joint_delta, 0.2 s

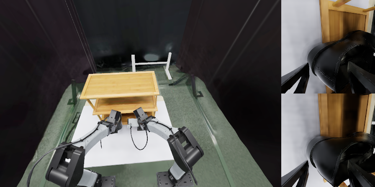R joints 31 95 57 -21 8 -64, 354 -45 91, 52 15 -84, 85 0 52, 66. L joints -21 88 51 -25 -20 -108, 346 158 90, 53 16 -84, 85 -2 53, 65. Camera -62 -30 854, 68 -4 -73, -7 -100 -1

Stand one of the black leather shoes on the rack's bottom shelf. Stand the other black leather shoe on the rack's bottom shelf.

R548418492395561601501 L477400486422528531501
